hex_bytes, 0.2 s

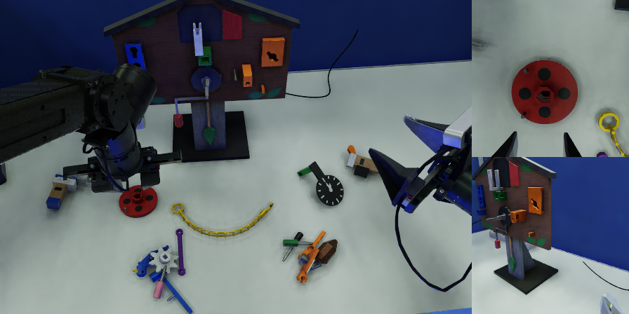R 226 430 432, -69 -8 72, 72 0 70, 89. L -170 548 439, -4 97 24, 98 0 18, 31. Camera 618, 0 73 68, 100 0 0

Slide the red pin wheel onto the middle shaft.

8008008008008008000007FF80080C800800800A93
